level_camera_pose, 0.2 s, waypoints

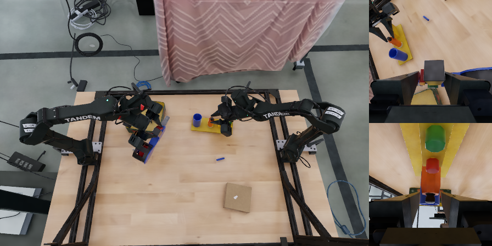R 137 939 473, -77 63 9, -9 4 -100, 30. L -109 821 359, 57 82 -2, -47 30 -83, 40. Camera 1019, 0 90 43, 100 0 0
R534735368423563509491504400030 L473705340557582498453530417040

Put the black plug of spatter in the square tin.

R535733368421560510491504401026 L478708331567574506441557442000
